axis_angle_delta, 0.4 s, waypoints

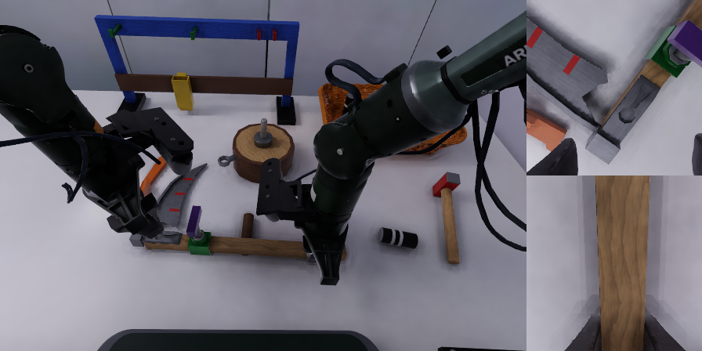R 191 -113 21, -2 0 -100, 100 -5 -3, 20. L 205 138 99, 3 -21 -98, -80 -60 10, 65. Camera -19 -18 439, 65 -3 -76, 0 -100 3

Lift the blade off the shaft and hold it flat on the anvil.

right position: -0.1 0.2 0.0; rotation: 0.52 0.10 0.85 0.3; gripper: 0.0
left position: 0.6 3.6 -0.8; rotation: -0.19 -0.18 -0.97 30.3; gripper: 6.6
